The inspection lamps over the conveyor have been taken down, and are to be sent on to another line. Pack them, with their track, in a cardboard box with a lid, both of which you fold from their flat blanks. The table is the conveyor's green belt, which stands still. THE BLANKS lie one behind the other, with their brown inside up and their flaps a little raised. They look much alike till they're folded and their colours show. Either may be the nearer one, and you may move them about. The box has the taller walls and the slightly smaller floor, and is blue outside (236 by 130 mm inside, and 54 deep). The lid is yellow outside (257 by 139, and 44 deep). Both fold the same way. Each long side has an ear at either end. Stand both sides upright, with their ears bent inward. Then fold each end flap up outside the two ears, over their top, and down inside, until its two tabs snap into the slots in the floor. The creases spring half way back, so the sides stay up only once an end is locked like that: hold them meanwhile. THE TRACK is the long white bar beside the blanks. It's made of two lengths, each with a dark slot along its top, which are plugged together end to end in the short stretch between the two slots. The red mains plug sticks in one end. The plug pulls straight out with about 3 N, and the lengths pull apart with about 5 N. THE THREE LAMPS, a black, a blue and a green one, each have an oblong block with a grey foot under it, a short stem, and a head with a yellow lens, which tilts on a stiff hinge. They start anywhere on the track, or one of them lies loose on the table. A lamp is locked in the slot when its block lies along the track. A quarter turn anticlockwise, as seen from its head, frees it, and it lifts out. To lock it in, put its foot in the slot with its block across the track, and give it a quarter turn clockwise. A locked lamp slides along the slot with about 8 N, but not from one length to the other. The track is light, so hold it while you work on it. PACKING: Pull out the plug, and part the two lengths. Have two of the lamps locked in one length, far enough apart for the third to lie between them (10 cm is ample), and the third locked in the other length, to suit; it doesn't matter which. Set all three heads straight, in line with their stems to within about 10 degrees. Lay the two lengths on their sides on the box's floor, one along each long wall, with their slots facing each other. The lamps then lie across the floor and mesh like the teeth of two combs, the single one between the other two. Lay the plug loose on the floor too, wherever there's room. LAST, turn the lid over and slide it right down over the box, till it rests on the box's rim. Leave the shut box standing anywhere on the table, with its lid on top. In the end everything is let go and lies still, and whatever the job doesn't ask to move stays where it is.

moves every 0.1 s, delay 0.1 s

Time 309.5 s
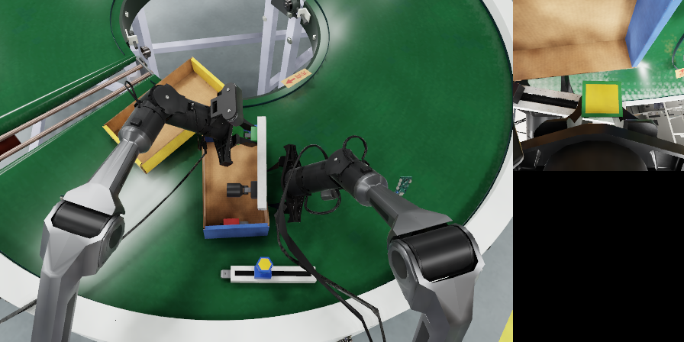C561 R518707353444580521496471596071 L509686374579560512493489599032

R502480508507502500500
R502480508507502500500
R502480508507502500500
R502480508508502500500
R502480508508502500500
R502480508507502500500
R502480508507501500500
R502480508507501500500
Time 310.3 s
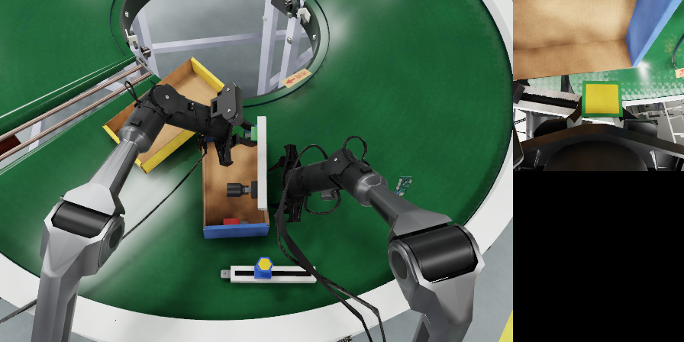C561 R518707353445580522496471596071 L509686374579560512493489599032

R502480508507502500500
R502480509508502500500
R502480509508502500500
R502480508507501500500
R502480508507501500500
R502480508507501500500
R502480509508502500500 L496505501498500503490
R502480509508502500500 L493509501496499506490
R502480509508502500500 L490514500495499507490
R502480508507501500500 L488519499495500507490
R502480508507501500500 L487520500496500506490
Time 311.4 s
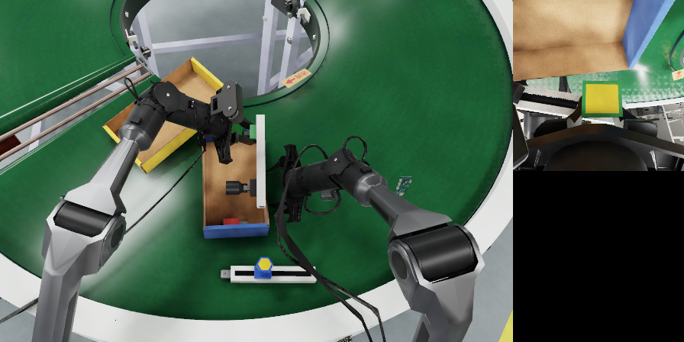C561 R518707353445580522496471596071 L507687374577563511494491599032

R502480508507501500500 L486520501497499505490
R502480509508502500500 L488521501497499505490
R502480509508502500500 L492524499496500506490
R502480509508502500500 L494525499496500506490
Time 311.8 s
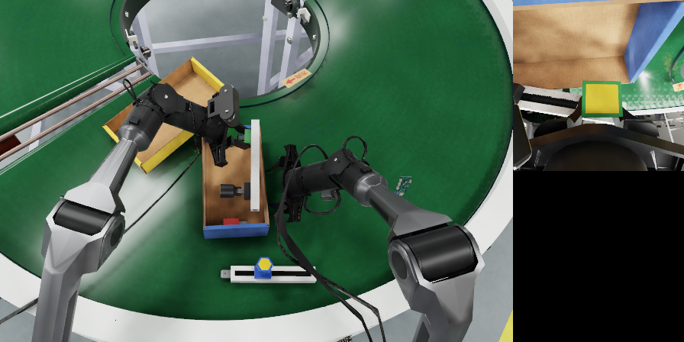C561 R518707353445580522496471596071 L505691374574566510493492599032

R502480508507501500500 L495526499496500506490
R502480508507501500500 L496525498496500506490
R502480508507501500500 L497523498496500506490
R502480509508502500500 L497523498496500505490
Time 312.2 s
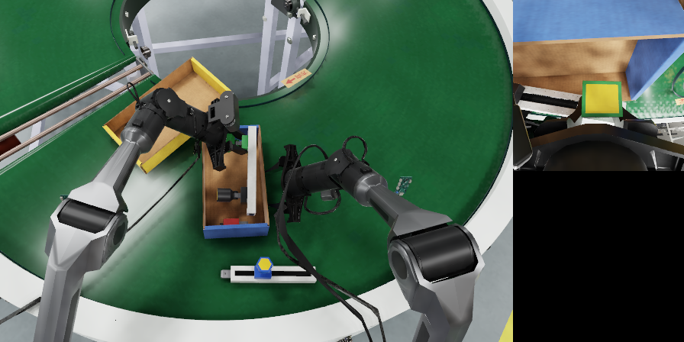C561 R518707353445580522496471596071 L503698375571570508493495600032

R502480509508502500500 L498523498496500505490
R502480509508501500500 L500522497496501505490
R502480508507501500500 L501520496497501505490
R502480508507501500500 L501518495498501505490
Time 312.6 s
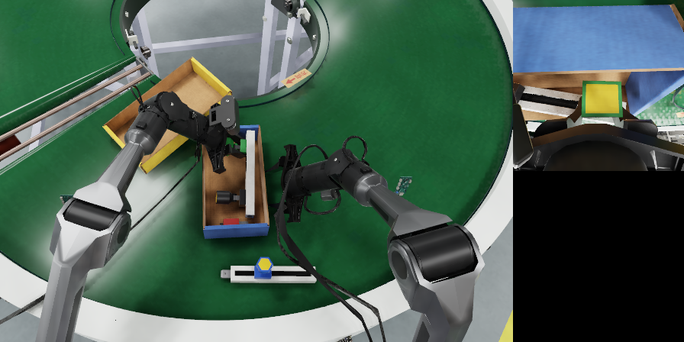C561 R518707353445580522496471596071 L503703376569572507492497600032

R502480508507502500500 L502517495498501505490
R502480509508502500500 L502519495498501505490
R502480509508502500500 L501520496497501506490
R502480508507501500500 L501518497498501505490
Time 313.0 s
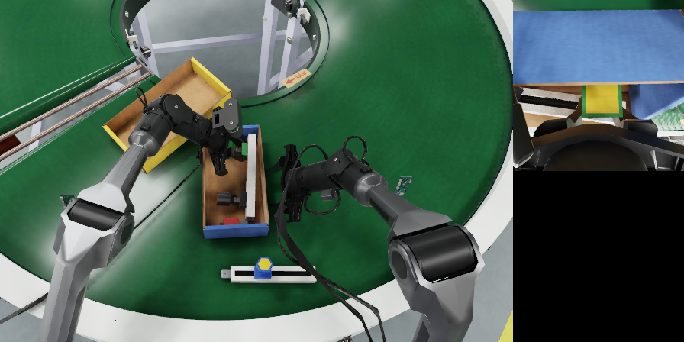C561 R518707353445580522496471596071 L504706375568573506492499600032

R502480508507501500500 L501517497498501504490
R502480508507501500500 L501516496498502503490
R502480509508502500500 L502516495498502503490
R502480509508502500500 L502514495499502503490
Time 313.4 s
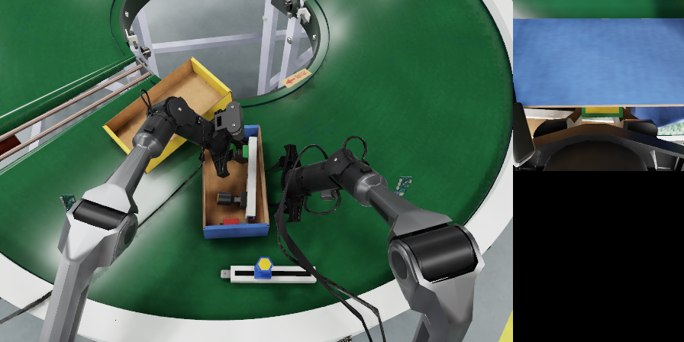C561 R518707353445580522496471596071 L504709375567574506492500600032

R502480509508501500500 L502511494499502503490
R502480508507501500500 L501509495499502502490
R502480508507501500500 L500509496
R502480508508501500500 L500509496
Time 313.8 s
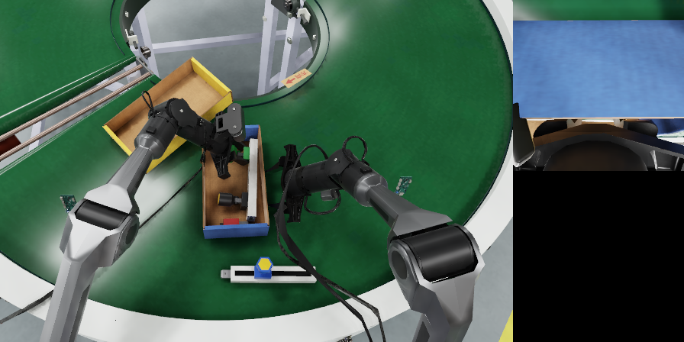C561 R518707353445580522496471596071 L504710375567574505492500600032

R502480509508502500500 L500508496
R502480509508502500500 L500508496
R502480508507501500500 L500508496
R502480508507501500500 L500508496
R502480508507501500500 L500507496
R502480509508502500500 L500507496
R502480509508502500500 L500507496
R502480509508502500500 L500507496
R502480508507501500500 L500507496
R502480508507501500500 L500507496
R502480508507501500500 L500507496
R502480509508502500500 L500507496
R502480509508502500500 L500507497
R502480509508502500500 L499507497
R502480508507501500500 L499506497
R502480508507501500500 L499506497
R502480508507501500500 L499507497
R502480509508502500500 L499507497
R502480509508502500500 L499507497
R502480509508502500500 L499507497
R502480508507501500500 L499507497
R502480508507501500500 L499506497
R502480508507501500500 L499506497
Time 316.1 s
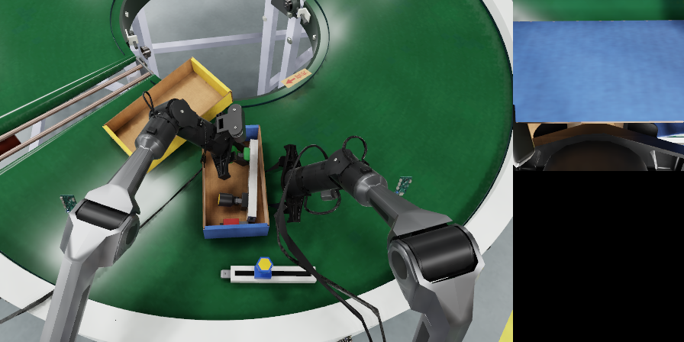C561 R518707353445580522496471596071 L505710375567574505493500600032

R502480509508502500500 L501505497499499502490
R502480509508502500500 L502504497499497502490
R502480509508502500500 L502505497499495502490
R502480508507501500500 L503505497499495502490
R502480508507501500500 L503505497499494501490
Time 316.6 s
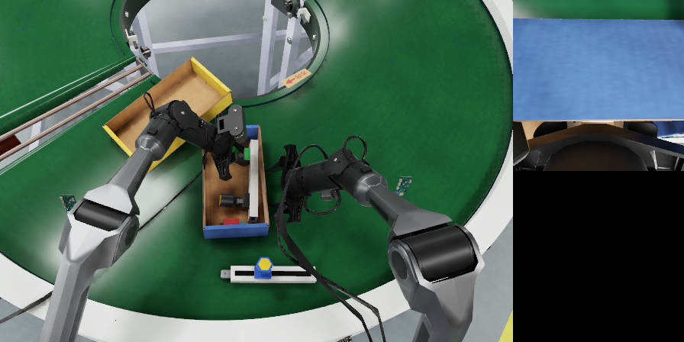C561 R518707353445580522496471596071 L505710375566575507490499599032

R502480508507501500500 L503505497499494501490
R502480509508502500500 L503505497499494501490
R502480509508502500500 L504505497499494501490
R502480509508502500500 L503505498499496501490
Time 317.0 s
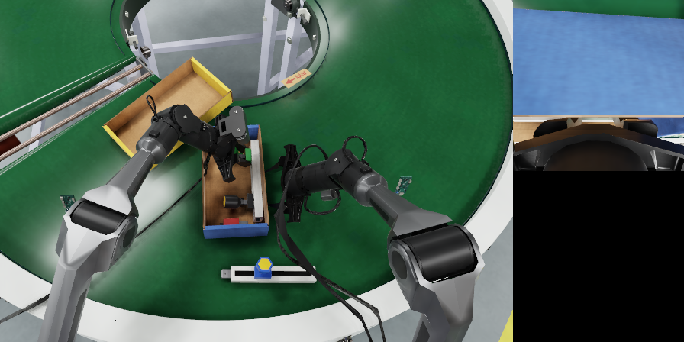C561 R518707353445580522496471596071 L506710374565575512484499599032

R502480508507501500500 L502505498
R502480508507501500500 L501505498
R502480508507501500500 L501505498
R502480509508502500500 L501505498
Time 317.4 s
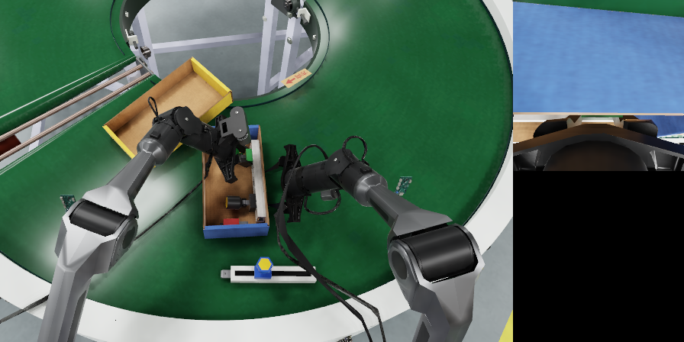C561 R518707353445580522496471596071 L506710374565575513483499598032

R502480509508502500500 L501506498
R502480509508502500500 L501505498
R502480508507501500500 L501505498
R502480508507501500500 L501506498
R502480508507501500500 L501506498
R502480508508502500500 L501505498
R502480509508502500500 L501505498
R502480509508502500500 L501505498
R502480508507501500500 L501505498
R502480508507501500500 L501505498
R502480508507501500500 L501505498
R502480509508502500500 L501505498
R502480509508502500500 L501505499
R502480509507502500500 L501504499
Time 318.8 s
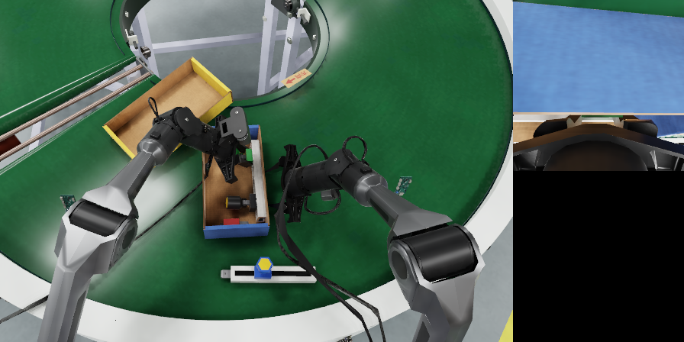C561 R518707353445581522496471596071 L506710374565575513482499598032

R501480508507501500500 L501504499
R501480508507502501500 L501504499
R502479509507502501500 L501504499
R502479509507502500500 L501504499
R502480509507502500500 L501504499
R502480509508502500500 L501504499
R501479509508502501500 L501504499
R501479508507502501500 L501504499
R503481509507502500500 L499495502500499499514
R505482511507502500500 L497486506502499498513
R517474504507502500479 L497488505502499499511
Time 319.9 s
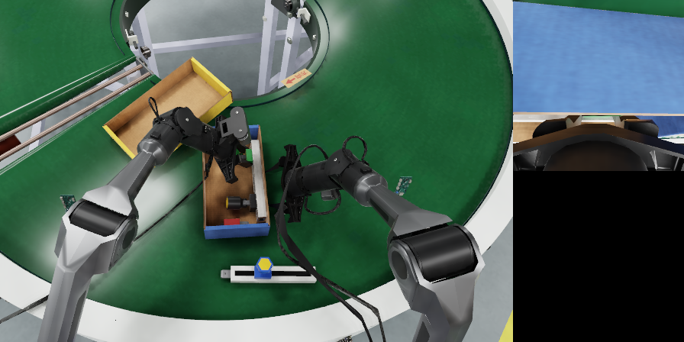C561 R518707353445581522496471596071 L506710374565575512481500598043

R528467498507502499479 L497488506
R532464495507502499490 L497488506503500499500
R532460485506501499500 L490477505503500499500
R532457476505500499500 L483467503503500499500
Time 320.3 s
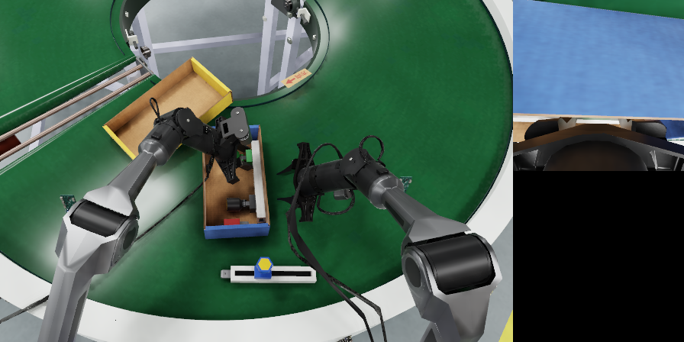C561 R527701351446580525498470595051 L506710374565575512480501598044

R532454469505500499500 L477459502503501499500
R532454467505500499500 L474453501503501498500
R522466478515485493500 L472454502503500499500
R512479490526468487500 L471458501
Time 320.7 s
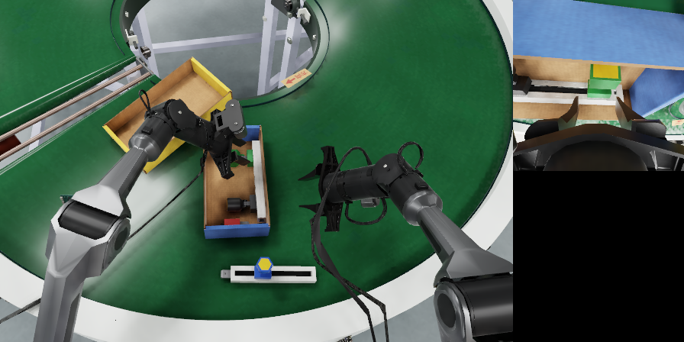C561 R536689341446580525494466594051 L502699373565575513481500598044

R505489498534456483500 L472460500
R504492501537452481500 L472460500
R504492502538451481500 L471470500498493502486
R504491503539451481500 L471478501495486504486
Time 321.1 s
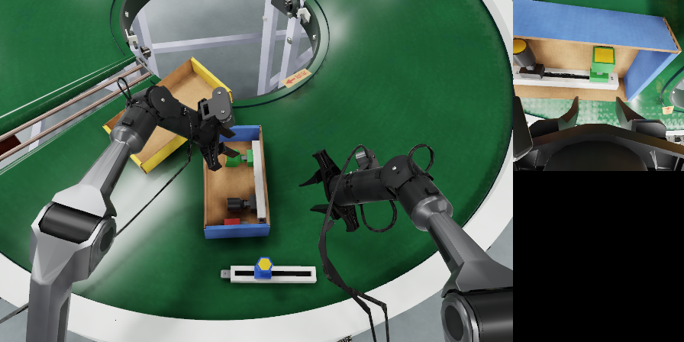C561 R536688340445580524443443560051 L496690371564576513479501598037

R504491503539451481500 L471484501493481506493
R504491503539451481500 L471489501492479507500
R503491503539451481500 L470491501493477507500
R503491503539451481500 L470491502494476507500
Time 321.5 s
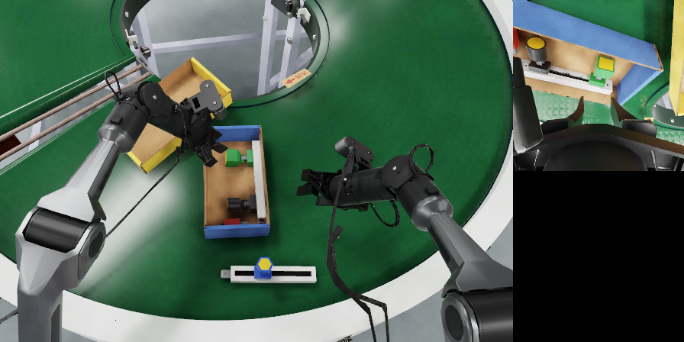C561 R536688339445580524417445494051 L489687369554582516458510590031

R503491503538452481500 L471491504496476506500
R503491503538452481500 L472491504497476506500
R503490503539451481500 L472491504498476506500
R502490503539451481500 L472491504499476506500
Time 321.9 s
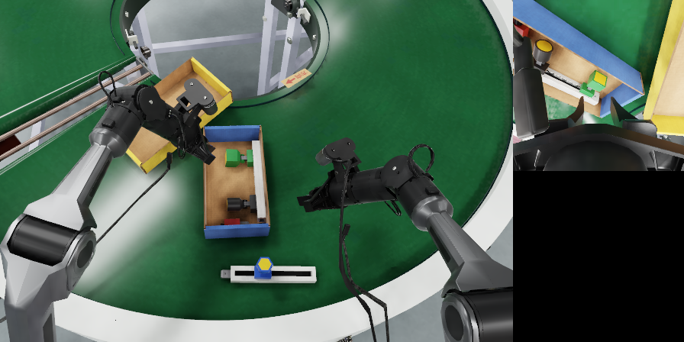C561 R537689339445580524432474431051 L481686366543588522434514574031

R502490503539451481500 L471491504500476506500
R502490503539451481500 L471492505501476506500
R500490494528462482500 L470492505502475506500
R497489485518474483500 L469492506503475505500
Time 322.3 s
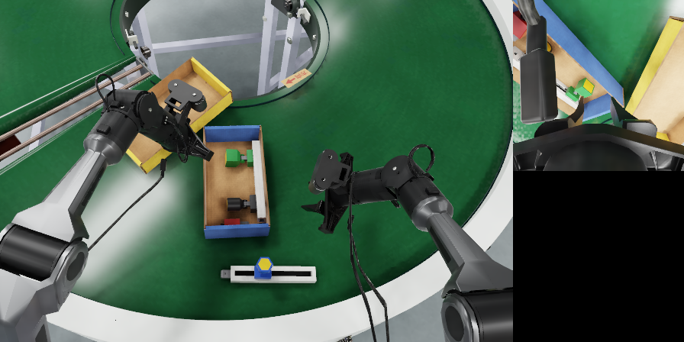C561 R538689338446581524480515403051 L475685364531591527416513553031

R496489479511483484500 L469492506504475505500
R496489477509485483500 L468492507504476505500
R496490477508486483500 L468494508505476505500
R497491478508487484500 L467495509506476505500
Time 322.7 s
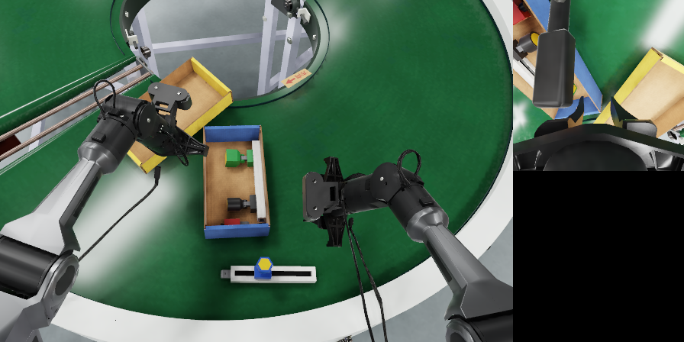C561 R536687330457588520506525403051 L468683361519593533404510527031

R497492479509487484500 L466496511506476505500
R497493479510486485500 L466497512507476506500
R497492480511486485500 L465499514508476506500
R498492482511485485500 L465500515508477506500
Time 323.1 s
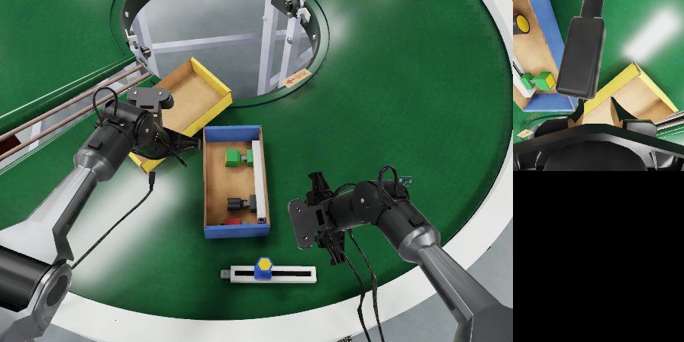C561 R535686321470593519529528408051 L461684360506593537400507498031

R498493483512485485500 L465501516509477506500
R498493484512484486500 L465501517509477506500
R497493485513484487500 L465502518510478505500
R496493486513483487500 L465503519510478506500
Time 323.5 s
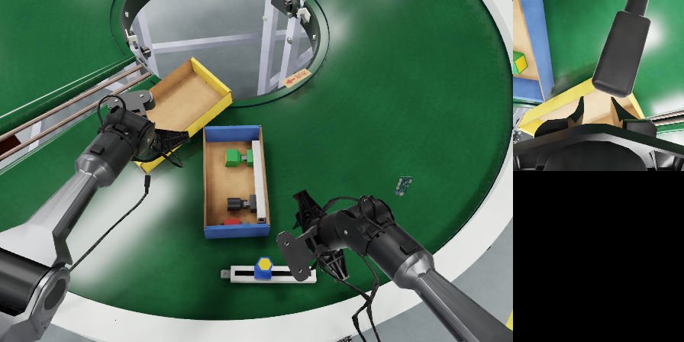C561 R533685313481595523550530419051 L454686361493591541405507470031

R494494487514483488500 L465504519511479506500
R493495488514482488500 L464504519511479506500
R491495490514481489500 L463506519511479506500
R489495492514481489500 L462507519512480506500
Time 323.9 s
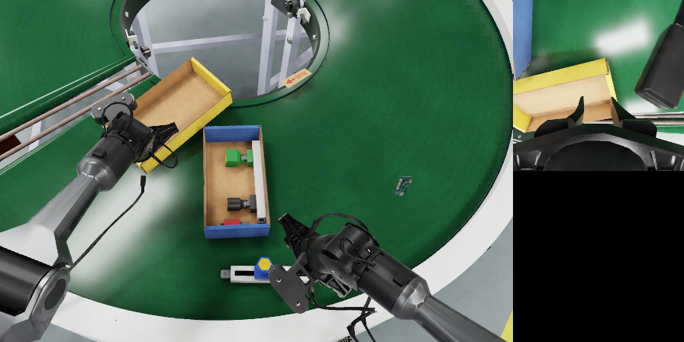C561 R531685306488595530570529435051 L447688363482588545417511445031

R487495494514481489500 L464517522510483507500
R486495495515481489500 L467525527509487507500
R485495497515480490500 L472520523506493508500
R484496498516480490500 L476510517504498509500
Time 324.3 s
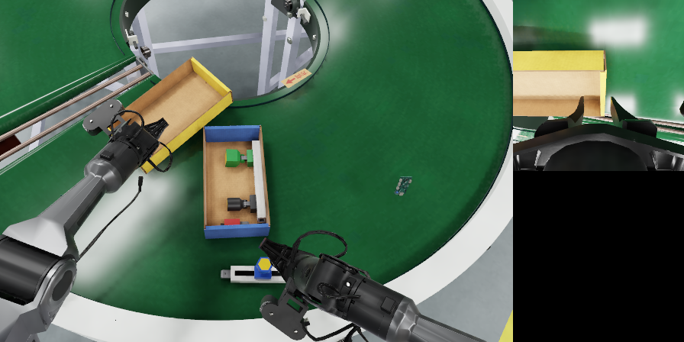C561 R527685301492592538585526455051 L443695367473584547430516431031

R483496500516480489500 L480500513503502509500
R483497500517481489500 L481496511503503509500
R483501500516481487500 L483497509502503508500
R484504499515482487500 L485498508501503507500
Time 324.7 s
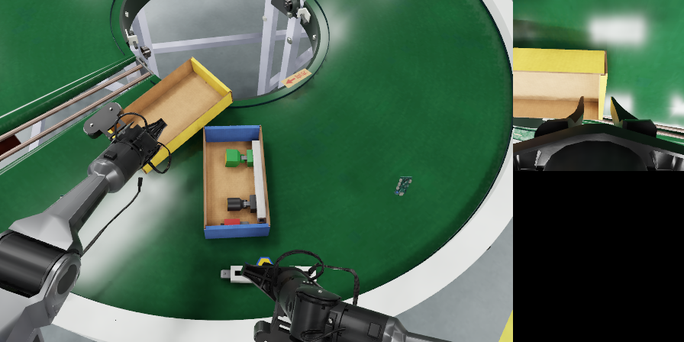C561 R521684297492587548595522477051 L442696367473584547430517430031

R486509501515483485500 L486497507501503507500
R489511503514485485500 L488498507501502506500
R493508506512489488500 L487497507501503507500
R496507508510492491500 L486497507501503507500
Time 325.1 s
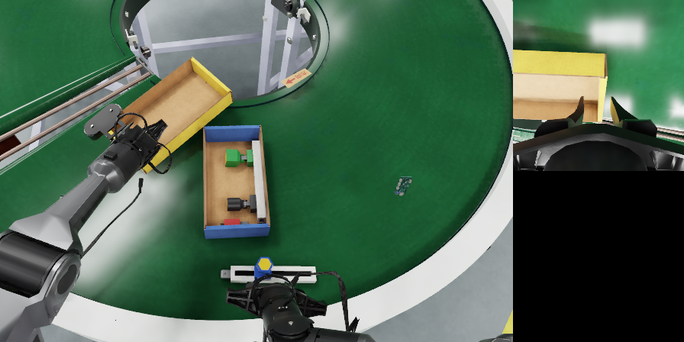C561 R517689295496583555599510492051 L443697367474585546431518430031

R498506509509494493500 L486497508501503507500
R499506510508494493500 L486497508501503507500
R498505510507494494500 L486496508502503508500
R497505509507494495500 L485496508502503508500
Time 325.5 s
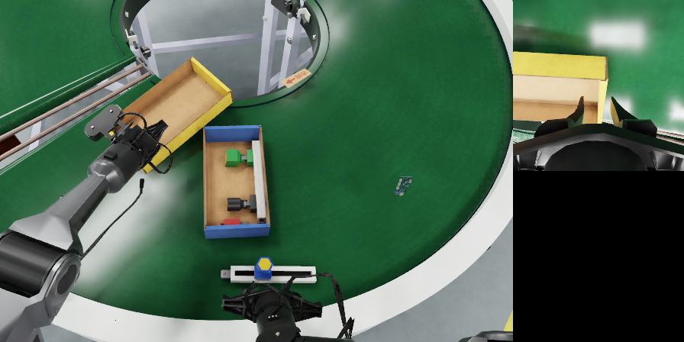C561 R517692295499582558600505495051 L444697366475585546432518429031

R497505509507494495500 L486496508502503508500
R496505509507494496500 L486496508502504508500
R496502509506494497500 L486496508502504508500
R497499508506494498500 L486496508502504508500
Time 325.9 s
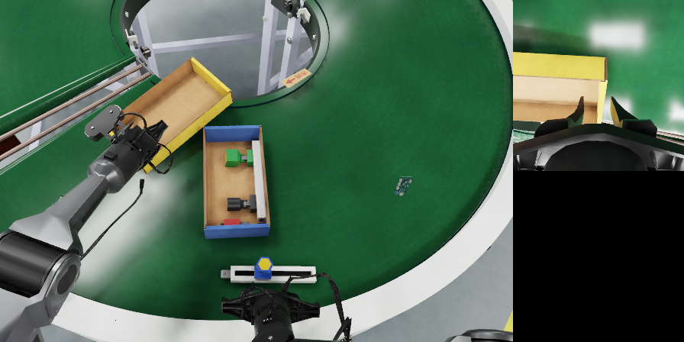C561 R517695295501580559600502496051 L443698366475585546432518429031

R497497508506495498500 L486495508502503508500
R497497508505495498500 L486495509502503507500
R497497508505495498500 L487495508502503507500
R498496508505495498500 L488495508502503507500
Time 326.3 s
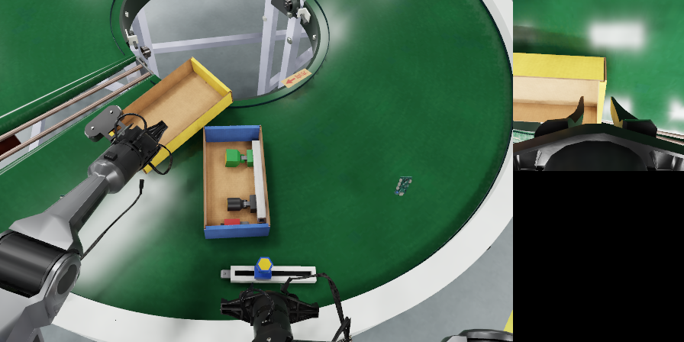C561 R517695295501580560600501497051 L443698366475585546432518429031

R498496508505495498500 L488495508502503507500
R498496508505495498500 L487495508502503507500
R497496508505495498500 L488495508502503507500
R498496508505495498500 L488495508502503507500
R498496507504496499500 L487495508502503507500
R498497506504496499500 L487495508502503507500
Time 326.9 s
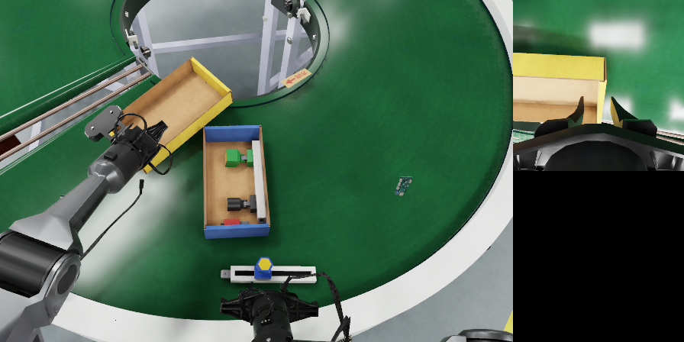C561 R517695296501580561600501497051 L443698366475585546432518429031

R498497506504496499500 L488495508502503507500
R498497506504496499500 L488495508502503507500
R498497506504496499500 L488495508502503507500
R498497506504497499500 L488495508502503507500
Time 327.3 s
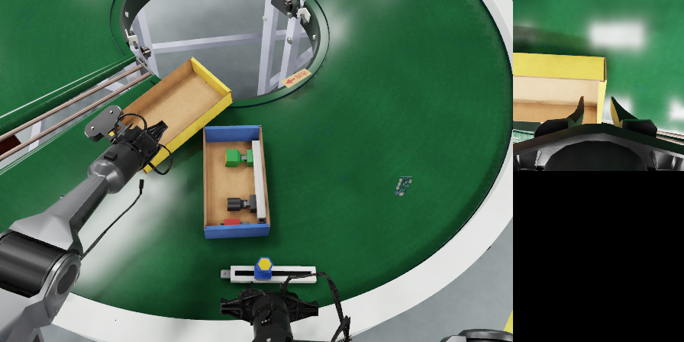C561 R517695296500579561600501498051 L443697366475585546431518429031

R498497506504497499500 L488495508502503507500
R499497505503497499500 L489496507501503506500
R499496505503497499500 L493498505501502504500
R498496505503496498500 L495499504
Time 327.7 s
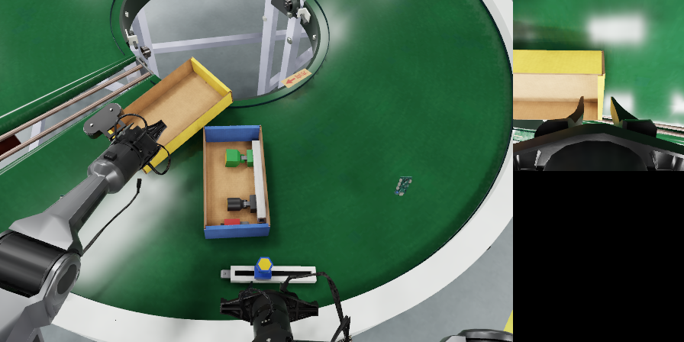C561 R517695296500579561600501498051 L441697367472584547429515432031

R498496506503497499500 L497499503
R499496506504497499500 L497499503
R499496505504497499500 L497500503
R498496505503497499500 L497500502
R499496506503497499500 L497500502
R499496506503497499500 L497500502
R499496506503497499500 L508485496500503501528
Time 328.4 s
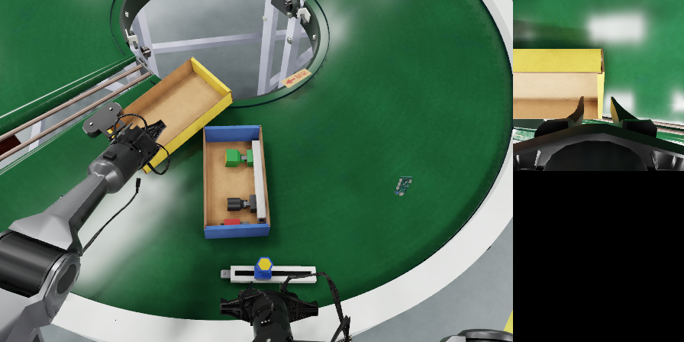C561 R516695296500579561600501498051 L441696367472583548428515432031

R499496506504497499500 L519470491500507501528
R499496506503497499500 L531468492499511502515
R499496506503497499500 L541473495498514502500
R499496506504497499500 L539483498498514502500
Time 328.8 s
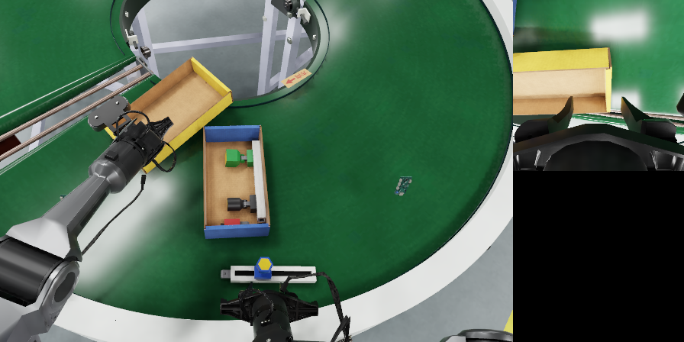C561 R516695296500579561600501498051 L449688367476583550421514440058

R499497506503497499500 L539490499497514502500
R499496506503497499500 L541494501497514502500
R499496506504497499500 L540496502497513502500
R499496506503497499500 L542496502497514501500
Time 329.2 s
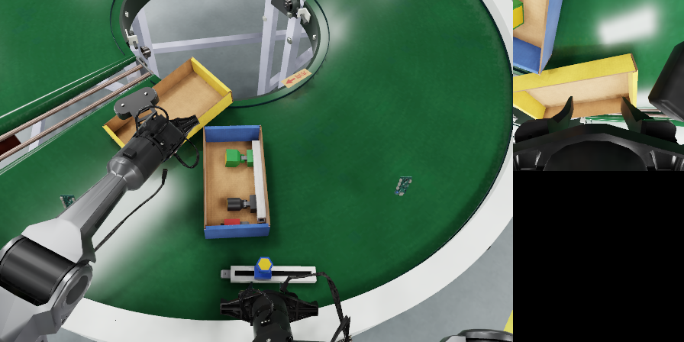C561 R516695296500579561600501498051 L463685369484584552412511454058

R499496506503497499500 L544495502498515501500
R499496506503497499500 L542494501498514501500
R499496506503497499500 L544494501499514501500
R499496506503497499500 L545494500499515500500
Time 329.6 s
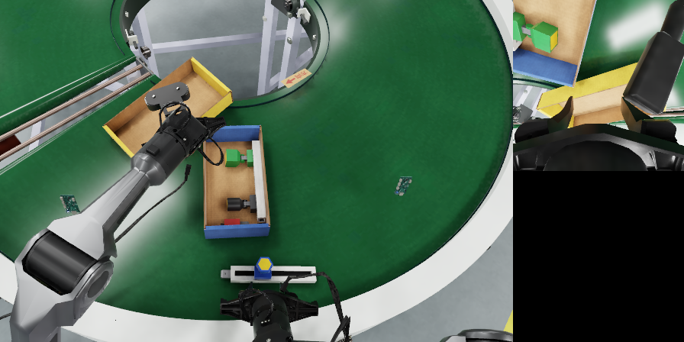C561 R516695296500579561600501498051 L475685370490585552406509467058

R499496506504497499500 L543494499499514500500
R499496506504497499500 L544497500499515500500
R499497506503497499500 L544499500499515500500
R499497506503497499500 L541500500499514499500
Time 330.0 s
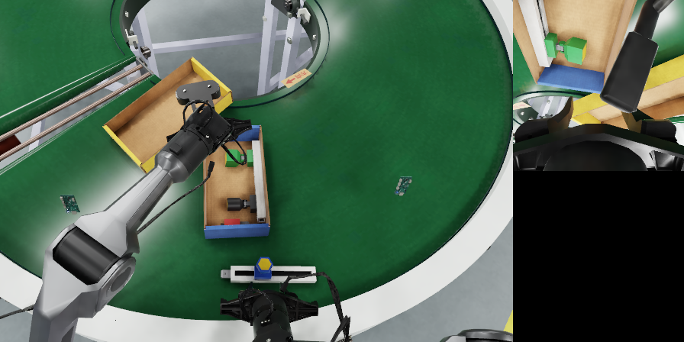C561 R516695296500579561600501498051 L488685372497586552402508482058

R499496506503497499500 L529498499499509499500
R499496506503497499500 L522501499500506499500
R499496506504497499500 L518502500500503498500
R499496506504497499500 L518503500500503498500
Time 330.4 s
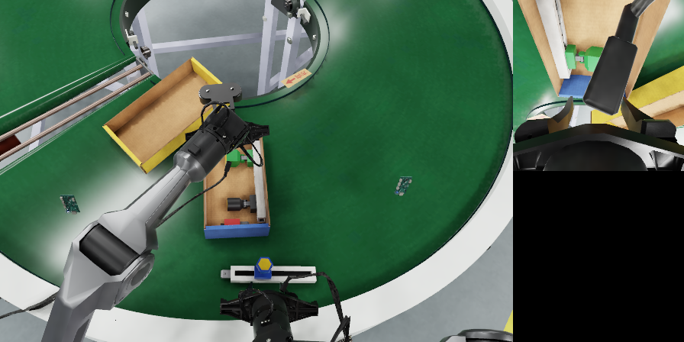C561 R516695296500579561600501498051 L495689373500587550401506490058

R499497506503497499500 L517502500501503498500
R499497506503497499500 L515499499501503498500
R499496506503497499500 L514496499501502498500
R499496506504497499500 L513494500501502497500
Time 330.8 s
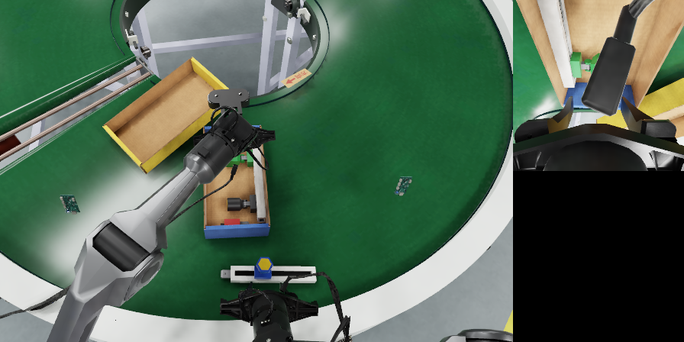C561 R516695296500579561600501498051 L498693374500587549401505491058

R499496506504497499500 L512494500501502497500
R499497506503497499500 L512494499501502498500
R499497506503497499500 L511493499501502498500
R499496506503497499500 L510491498501501497500
